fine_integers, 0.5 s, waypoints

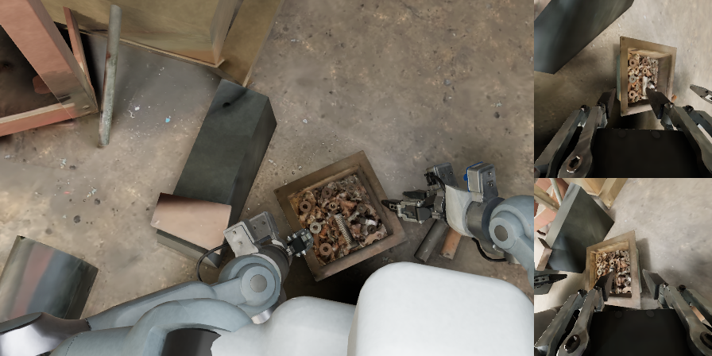R 362 -40 150, 20 60 -78, 52 -73 -44, 55. L 248 133 159, 43 -19 -88, 53 -74 42, 54. Camera -2 139 1686, 23 4 -97, 19 -98 0
36190,-4042,15046,-24462,-6146,-4777,5471,24766,13298,15862,26023,9187,4990,5368

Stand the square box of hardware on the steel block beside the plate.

37337,-682,7791,-24547,-6233,-4779,5430,27577,12364,7958,25992,9156,5048,5270
